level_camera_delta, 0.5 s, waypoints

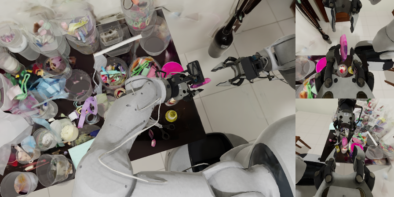R 240 733 235, -92 28 -27, -31 -13 94, 50. L 183 758 212, 84 48 25, 28 -1 -96, 26. Camera 1029, 0 98 21, 100 0 0

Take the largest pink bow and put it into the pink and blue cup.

R475510492500500500458 L500500500500500500474
